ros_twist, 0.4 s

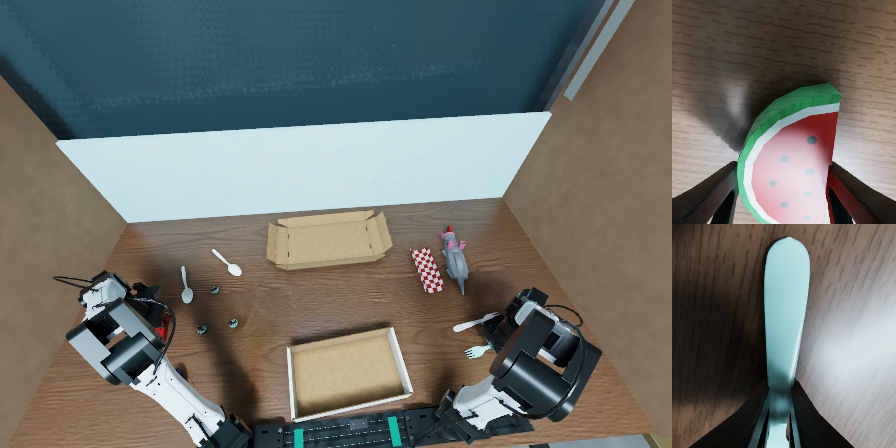R 174 -454 13, 2 -8 -100, -97 -24 0, 11. L 314 556 24, 0 0 -100, 14 -99 0, 49. Camera -45 9 872, 65 -4 -76, -8 -100 -2

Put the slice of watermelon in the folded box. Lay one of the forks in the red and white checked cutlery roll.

right_twist: {linear: {x: 0.001, y: -0.001, z: 0.006}, angular: {x: 0.00, y: 0.00, z: 0.00}}
right_gripper: {position: 0.000}
left_twist: {linear: {x: 0.013, y: 0.013, z: 0.098}, angular: {x: 0.06, y: -0.06, z: 0.00}}
left_gripper: {position: 0.005}
